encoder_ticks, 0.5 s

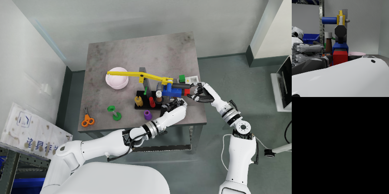R joints -37 -14 -5 -64 -6 -7 49, 556 -147 108, 1 95 31, 100 -2 2, 24, tips -39 127 189, -45 170 207, -50 121 152, -70 125 143, -91 130 136. L joints -62 15 -75 -92 -117 -8 -19, 527 -90 51, 87 -1 -49, -3 -100 -3, 13, tips 22 104 201, 22 153 212, 33 118 159, 55 122 155, 77 127 151. Camera 123 -129 908, 44 18 -88, 9 -98 -15
1632,1891,1987,1316,1979,1966,2602,24,-39,127,189,-45,170,207,-50,121,152,-70,125,143,-91,130,136,1340,2220,1191,1005,720,1956,1832,13,22,104,201,22,153,212,33,118,159,55,122,155,77,127,151

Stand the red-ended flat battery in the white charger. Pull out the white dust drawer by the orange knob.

1622,1869,1975,1354,1963,1942,2629,0,-39,127,189,-45,170,207,-50,121,152,-70,125,143,-91,130,136,1339,2220,1192,1004,720,1956,1835,0,22,104,201,22,153,212,33,118,159,55,122,155,77,127,151
